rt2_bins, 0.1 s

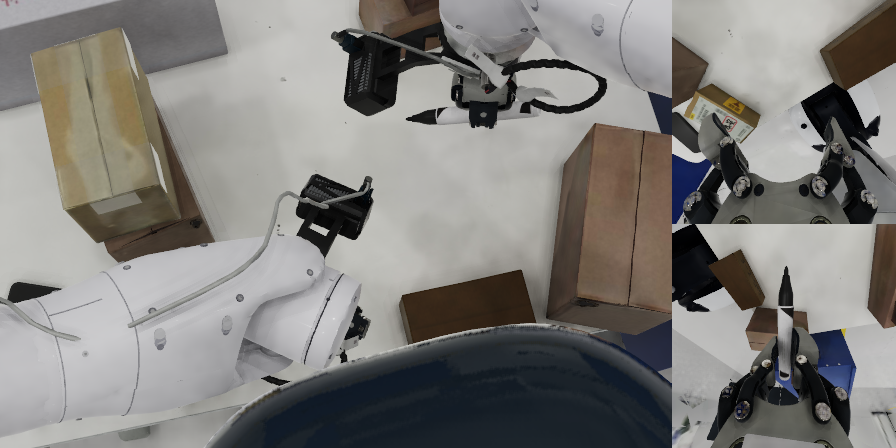R 475 -205 285, -10 -10 -99, 93 -37 -5, 16. L 357 -4 151, 14 -13 -98, -63 -78 1, 115. Camera 189 22 1045, 27 -8 -96, -27 -96 0

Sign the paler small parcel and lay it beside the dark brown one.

0 128 128 128 128 128 128 255 129 137 128 129 128 144 0
